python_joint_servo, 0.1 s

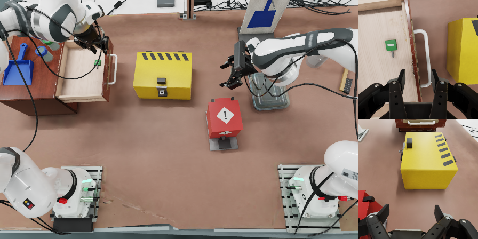R joints -41 31 76 -138 44 170 -102, 455 -149 171, 7 70 -71, 99 -10 0, 88. L joints -42 1 27 -122 0 125 -11, 539 376 274, 8 -1 -100, -10 -99 0, 45. Camera -39 5 1038, 32 4 -95, -1 -100 -5
right.servo_j([-0.715, 0.534, 1.325, -2.415, 0.770, 2.970, -1.773])
right.gripper.move(0.088)
left.servo_j([-0.735, 0.009, 0.469, -2.131, 0.005, 2.185, -0.188])
left.gripper.move(0.045)

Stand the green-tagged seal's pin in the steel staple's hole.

left.servo_j([-0.669, 0.191, 0.495, -1.930, -0.116, 2.032, -0.095])
